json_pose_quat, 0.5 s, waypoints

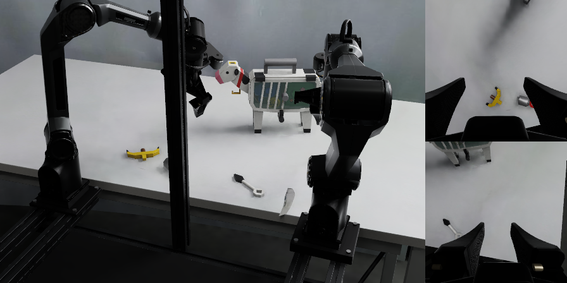R 187 -270 184, 47 6 -88, 13 -99 0, 44. L 270 89 152, 41 12 -90, -54 -77 -35, 98. Camera -943 -322 740, 84 24 -49, 27 -96 0
{"right": {"position": [0.187, -0.270, 0.184], "rotation": [0.016, -0.968, -0.062, -0.243], "gripper": 0.044}, "left": {"position": [0.270, 0.089, 0.152], "rotation": [0.125, -0.923, 0.314, -0.181], "gripper": 0.098}}

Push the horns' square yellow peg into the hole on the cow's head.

{"right": {"position": [0.188, -0.270, 0.184], "rotation": [0.017, -0.968, -0.062, -0.243], "gripper": 0.043}, "left": {"position": [0.250, 0.161, 0.093], "rotation": [0.057, -0.996, 0.065, -0.005], "gripper": 0.099}}
